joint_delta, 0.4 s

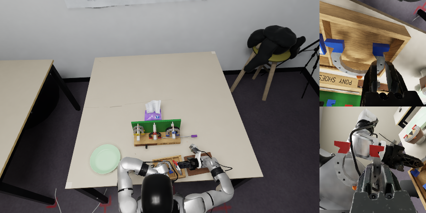R joints -31 -66 27 3 87 47 80, 202 -100 173, -12 99 11, 52 15 -84, 12. L joints -96 26 -94 -28 16 46 -84, 214 0 55, 25 10 -96, -38 93 0, 12. Camera -88 2 1150, 57 -3 -82, -7 -100 -1

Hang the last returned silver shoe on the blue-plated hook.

R342562583497271441485488 L464851462316485188617488
